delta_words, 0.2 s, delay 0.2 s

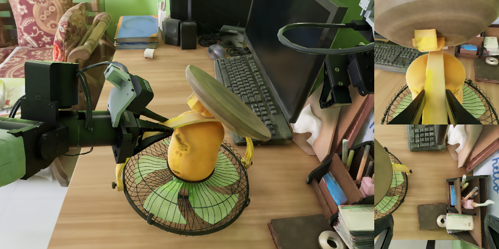R 253 255 336, -3 89 45, 100 2 3, 98. L -46 332 364, 88 31 37, 36 8 -93, 22. Camera 560, -1 67 74, 100 1 0

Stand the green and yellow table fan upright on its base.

L right 18 up 24 away 12 tipnear 8 ccw 1 tipleft 15 close 22
